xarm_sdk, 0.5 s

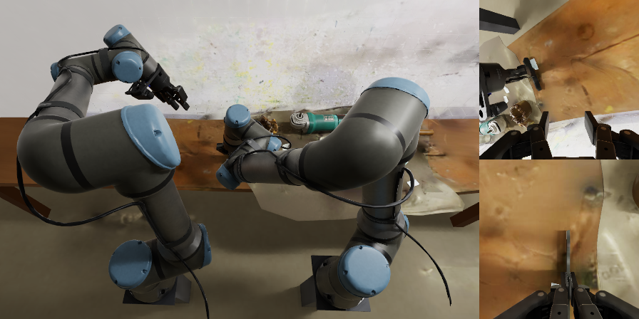R 461 62 18, 18 8 -98, -2 -100 -9, 6. L 550 247 204, -6 -42 -90, 38 83 -41, 51. Camera -134 1 953, 52 3 -85, 3 -100 -1
right.set_servo_cartesian([461.2, 61.9, 18.1, -174.9, -10.0, -2.1])
right.set_gripper_position(54)
left.set_servo_cartesian([549.8, 247.2, 204.0, -155.5, 6.5, 158.5])
left.set_gripper_position(492)

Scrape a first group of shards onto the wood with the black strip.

right.set_servo_cartesian([461.3, 62.4, 18.6, -175.0, -10.1, -2.0])
right.set_gripper_position(53)
left.set_servo_cartesian([549.9, 247.2, 204.0, -155.6, 6.6, 158.4])
left.set_gripper_position(489)
